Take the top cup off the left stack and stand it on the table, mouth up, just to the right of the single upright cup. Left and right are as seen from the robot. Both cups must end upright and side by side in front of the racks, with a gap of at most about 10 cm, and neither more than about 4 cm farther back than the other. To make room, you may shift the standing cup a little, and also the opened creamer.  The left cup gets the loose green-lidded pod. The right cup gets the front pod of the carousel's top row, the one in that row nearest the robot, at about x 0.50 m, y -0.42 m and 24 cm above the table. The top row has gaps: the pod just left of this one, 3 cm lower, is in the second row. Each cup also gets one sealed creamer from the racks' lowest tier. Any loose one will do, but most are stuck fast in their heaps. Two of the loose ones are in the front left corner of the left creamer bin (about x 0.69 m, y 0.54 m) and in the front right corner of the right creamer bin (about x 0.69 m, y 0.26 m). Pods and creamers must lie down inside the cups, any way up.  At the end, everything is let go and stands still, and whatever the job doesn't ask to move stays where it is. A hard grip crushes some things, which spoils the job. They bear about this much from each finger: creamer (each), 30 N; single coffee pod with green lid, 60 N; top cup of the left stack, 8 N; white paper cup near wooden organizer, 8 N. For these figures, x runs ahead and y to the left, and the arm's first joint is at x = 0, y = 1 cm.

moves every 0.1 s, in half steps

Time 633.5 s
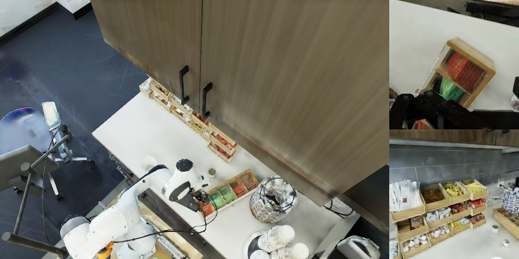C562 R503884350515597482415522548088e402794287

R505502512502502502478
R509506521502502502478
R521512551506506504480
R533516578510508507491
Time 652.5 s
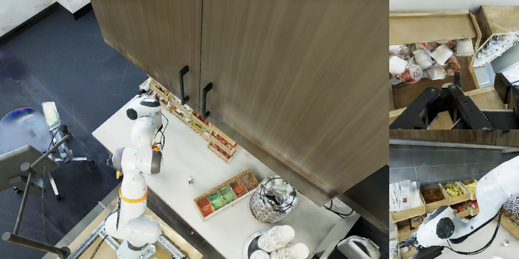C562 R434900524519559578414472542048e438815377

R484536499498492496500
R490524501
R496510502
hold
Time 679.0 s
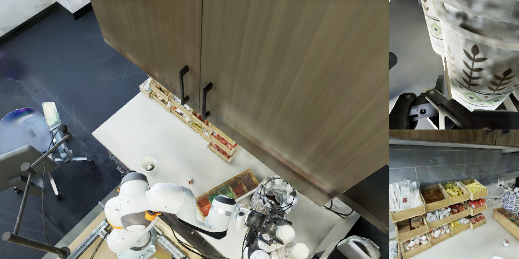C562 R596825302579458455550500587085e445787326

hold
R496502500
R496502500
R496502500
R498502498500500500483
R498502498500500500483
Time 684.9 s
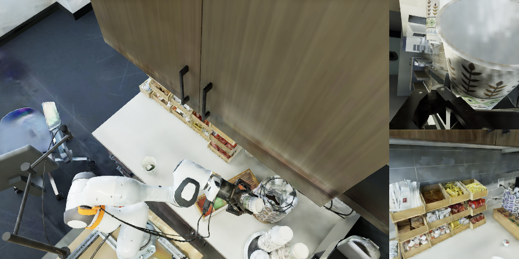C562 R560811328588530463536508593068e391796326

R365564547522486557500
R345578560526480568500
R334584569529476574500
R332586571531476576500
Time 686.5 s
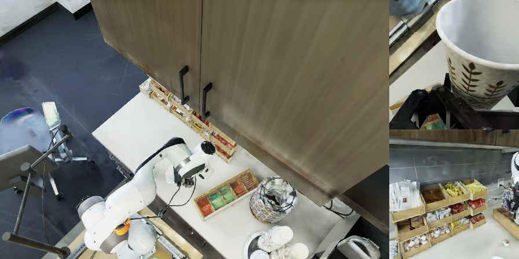C562 R485874376468594493490503599068e418786304

R395598577493484585500
R398604565491482581500
R403610550489480577500
R407614544489478575500
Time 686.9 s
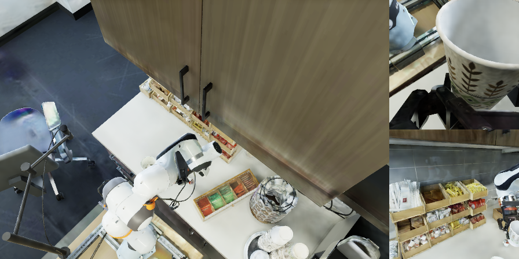C562 R467897385432571482476502597068e440786325

R424598537490482563500
R440582534491486551500
R460558531494492536500
R474538530498496526500
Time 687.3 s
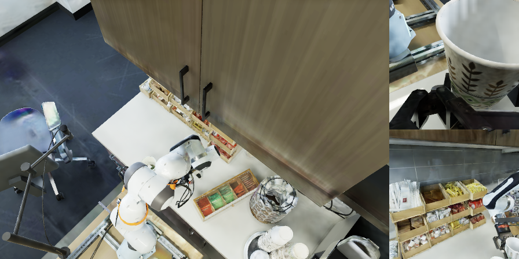C562 R458914386420553472466500594068e455794342

R484526527499500518500
R490520525501502512500
R496516524501504508500
R498514524502506504500
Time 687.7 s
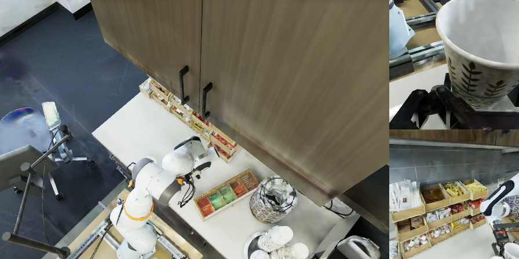C562 R456922387417546468463499593068e462800350

R502510524502506500500
R502504524502508500500
R504500524504508498500
R503498522504508498500
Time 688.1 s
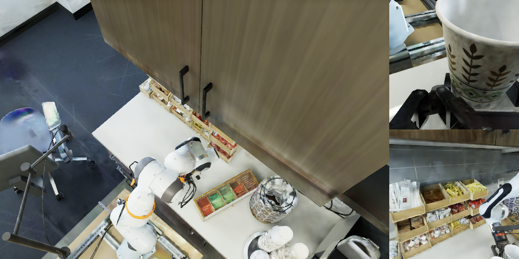C562 R456926387417545467463499593068e463802352

R503492522504508498500
R503486522502508498500
R503482520502508498500
R503480520502508498500
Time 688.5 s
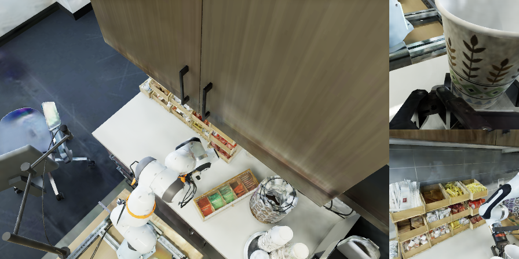C562 R456927387417546467463499593068e464802352

R501480520502508498500
R501480520502508498500
R501482516502508498500
R501482510500506498500
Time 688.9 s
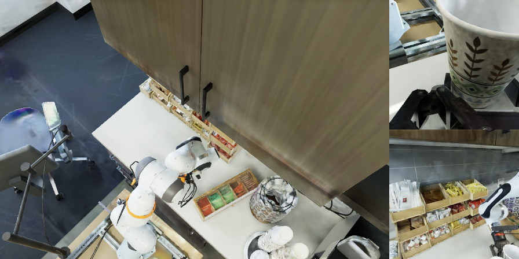C562 R456926390417546470464497593068e464802352

R500484504
R498488500
R496492498
R494494494
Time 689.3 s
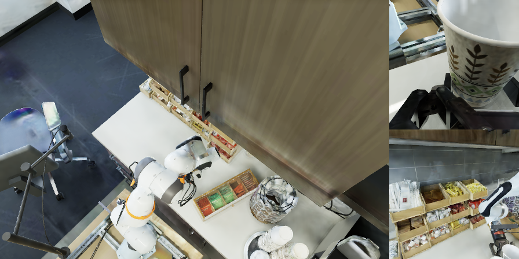C562 R457925391417547471466498594068e463801351

R494498492
R494498492
R496500494
R498498496
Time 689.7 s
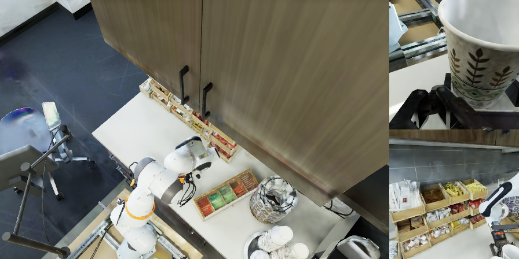C562 R456924390417547471466498594068e463801351

hold
hold
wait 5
R500500500502500502512
R500502500502500500512
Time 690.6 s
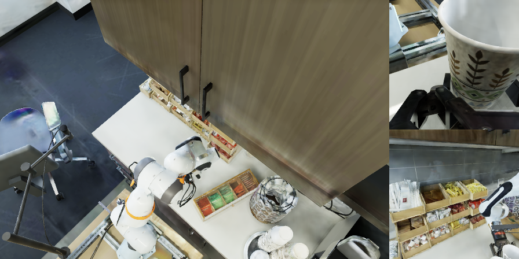C562 R456924390417547471466498594074e463801351

R500502500502500500510
hold
hold
hold
hold
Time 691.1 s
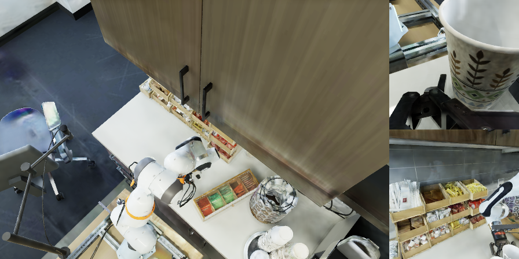C562 R456924390416546471466498594080e463801350

hold
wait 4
R510498505502500494500
R521496509503500488500
R537490514509502477500
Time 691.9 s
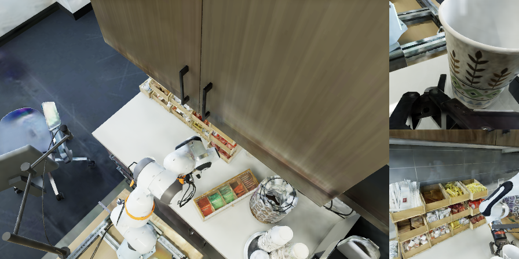C562 R457924391417549472466497594080e462800349

R547486515510502469500
R553478511508504465500
R554472505506504464500
R562450496501518460500
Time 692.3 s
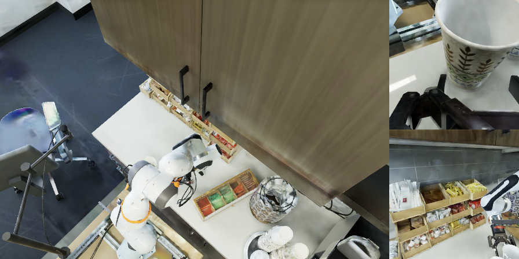C562 R464920394424562478469495595080e457795344

R567430490499532460500
R579400479497552456500
R584376473495564454500
R590370464495574456500
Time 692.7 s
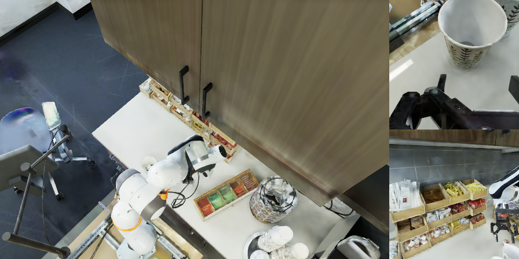C562 R477906393435576495492500600080e446788331

R592370460497580458500
R597388448498584464500
R604404439498586468500
R612422431498586474500
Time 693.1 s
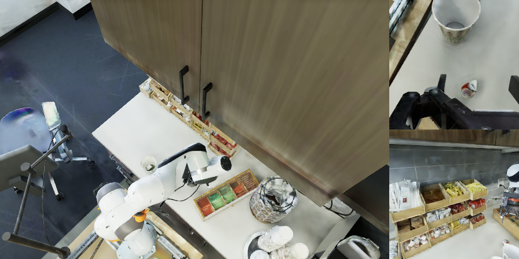C562 R493888386454587518533499594080e430785315

R620432426499586478500e436504438
R626436426497588480500e449506451
R627436424497588482500
R629436420495586480500
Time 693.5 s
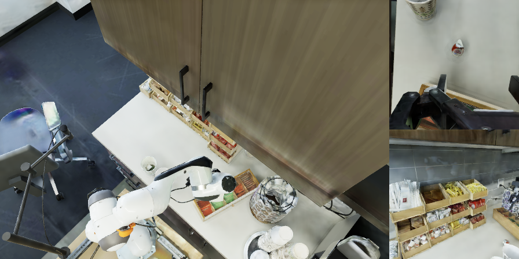C562 R512877375475590535571492570080e421785308

R631436418495584480500
R633436415495584480500
R633436415495586482500
R635434415495586482500
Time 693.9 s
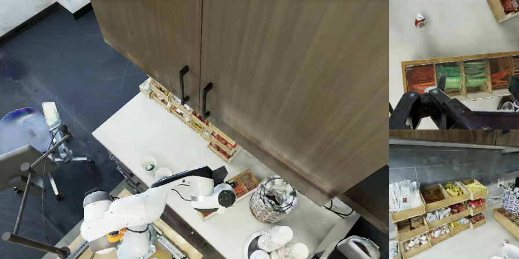C562 R529869364499591540591484538080e415786306

R637432415495586482500
R641434419493584484500
R645438423493584488500
R654458430492582499500
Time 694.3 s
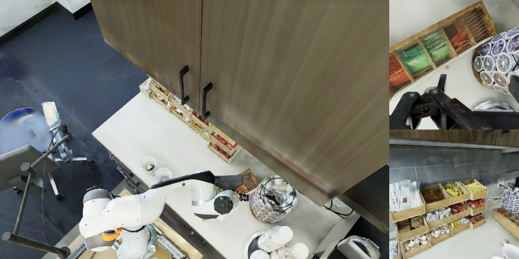C562 R550857349528590533596474490080e415786309

R666480435492582506500
R665506450493572514500
R664524460493564520500
R645532473493550520500
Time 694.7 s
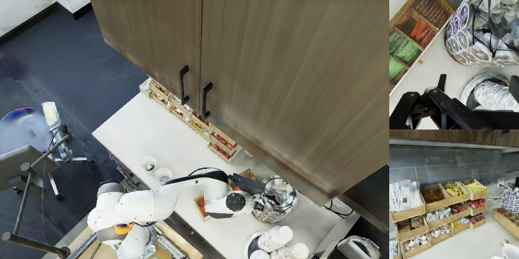C562 R565854341534592522588477459080e425785314

R625532480495540520500
R597526486495530518500
R575518487495524516500
R558512490495518514500
